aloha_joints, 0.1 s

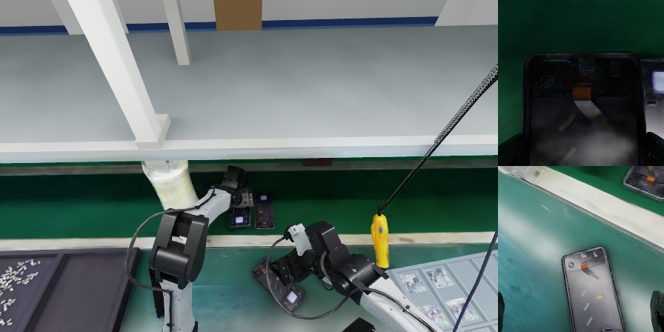R joints 30 53 40 -37 -17 7, 203 -55 158, 38 55 -74, 55 -78 -30, 97. L joints -17 115 79 -23 -1 -20, 472 90 67, 51 -13 -85, 2 -99 16, 80. Camera -54 38 839, 68 1 -74, 0 -100 -2
[-0.294, 2.001, 1.385, -0.402, -0.020, -0.349, 0.81, 0.525, 0.933, 0.699, -0.653, -0.291, 0.121, 0.99]

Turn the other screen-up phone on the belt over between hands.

[-0.289, 2.096, 1.380, -0.311, -0.148, -0.224, 0.65, 0.731, 0.968, 0.584, -0.552, -0.039, 0.005, 1.00]
